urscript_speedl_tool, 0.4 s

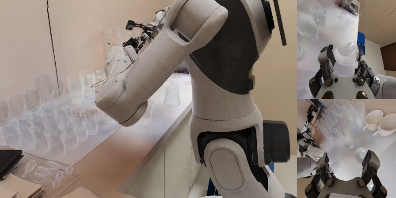R -88 273 1466, -62 56 -54, -29 47 83, 107. L -10 306 1190, 36 37 86, 91 -36 -22, 69. Camera 509, 0 35 94, 100 1 0

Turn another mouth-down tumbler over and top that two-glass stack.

speedl(in_tool([0.046, -0.107, -0.026, 0.35, 0.44, 0.44]), a=5) # right
rq_move(26) # right
speedl(in_tool([0.106, -0.028, -0.019, -0.19, 0.49, -0.24]), a=5) # left
rq_move(151) # left
